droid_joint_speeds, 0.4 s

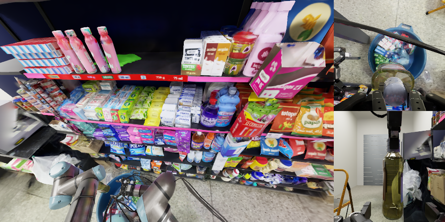R joints 145 -15 87 -251 -51 -180, 177 490 803, -6 100 0, 100 6 0, 87. L joints 127 -109 135 -116 -90 33, 168 583 922, 0 0 -100, -8 100 0, 34. Camera 80 -16 1773, 69 16 -70, 15 -99 -8

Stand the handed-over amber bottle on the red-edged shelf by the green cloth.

[0.07, 0.05, -0.19, 0.14, -0.07, 0.00, 0.00, 0.00, 0.00, 0.00, 0.00, 0.00, 0.00, 1.00]
